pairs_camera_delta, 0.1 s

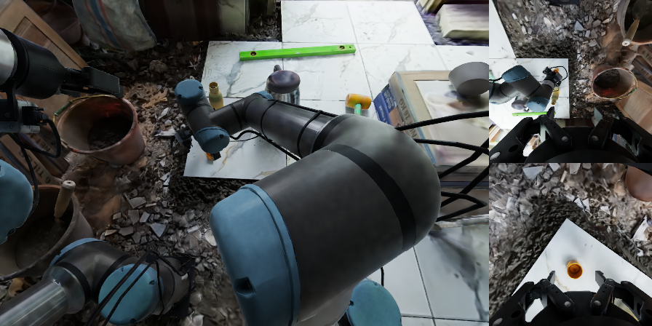R -133 -51 811, 2 42 91, -54 -76 37, 88. L -291 -143 422, 8 -9 99, -100 -3 8, 88. Camera 752, -3 -43 -90

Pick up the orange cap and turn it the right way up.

R: position x=+0 y=+2 z=+1 rotation rx=-0.1 ry=+0.0 rz=-0.1
